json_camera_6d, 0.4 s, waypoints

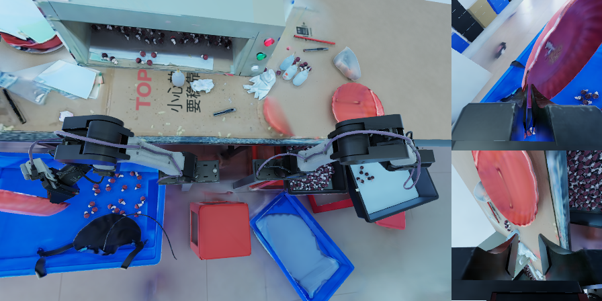R 498 -58 864, 12 -43 90, -40 80 44, 37. L -534 160 704, -71 69 -15, -67 -60 44, 5. Camera 827, 19 -23 -95
{"right": {"position": [0.498, -0.058, 0.864], "rotation": [0.907, 0.415, 0.075, -0.404, 0.804, 0.437], "gripper": 0.037}, "left": {"position": [-0.534, 0.160, 0.704], "rotation": [-0.211, -0.419, -0.883, -0.670, -0.596, 0.442], "gripper": 0.005}}

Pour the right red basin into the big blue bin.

{"right": {"position": [0.498, -0.058, 0.863], "rotation": [0.907, 0.415, 0.075, -0.404, 0.804, 0.437], "gripper": 0.037}, "left": {"position": [-0.528, 0.148, 0.660], "rotation": [-0.090, -0.079, -0.993, -0.536, -0.836, 0.115], "gripper": 0.000}}
